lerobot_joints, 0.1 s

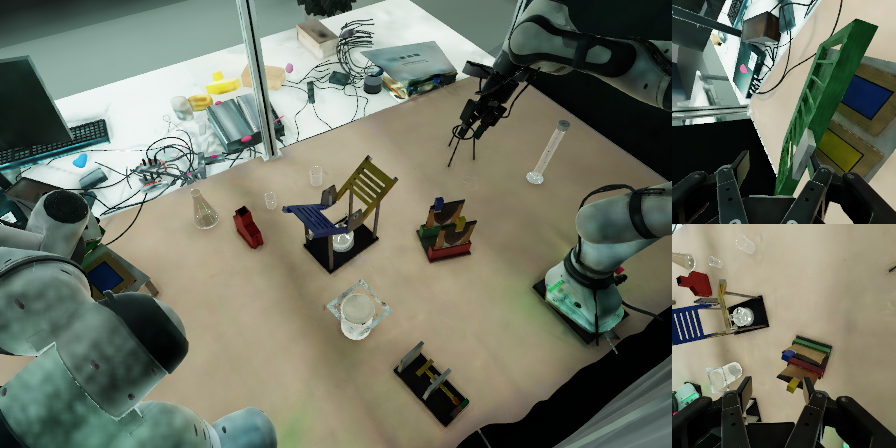R joints -19 -28 22 -134 36 103 -7, 406 -372 377, -1 42 -91, -5 -91 -42, 61. L joints 1 -2 13 -129 54 154 11, 612 736 319, 43 49 -75, -47 -59 -66, 70. Camera -189 381 1154, 52 -29 -80, -49 -87 0
{"right_j1.pos": -19.1, "right_j2.pos": -27.9, "right_j3.pos": 21.7, "right_j4.pos": -134.0, "right_j5.pos": 36.1, "right_j6.pos": 103.4, "right_j7.pos": -7.5, "right_grip.pos": 70, "left_j1.pos": 1.4, "left_j2.pos": -2.3, "left_j3.pos": 13.5, "left_j4.pos": -128.8, "left_j5.pos": 54.2, "left_j6.pos": 154.3, "left_j7.pos": 11.1, "left_grip.pos": 80}

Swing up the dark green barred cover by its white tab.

{"right_j1.pos": -19.1, "right_j2.pos": -27.9, "right_j3.pos": 21.7, "right_j4.pos": -134.0, "right_j5.pos": 36.1, "right_j6.pos": 103.4, "right_j7.pos": -7.5, "right_grip.pos": 70, "left_j1.pos": 1.0, "left_j2.pos": 2.9, "left_j3.pos": 13.1, "left_j4.pos": -119.8, "left_j5.pos": 44.3, "left_j6.pos": 149.6, "left_j7.pos": 20.7, "left_grip.pos": 79}
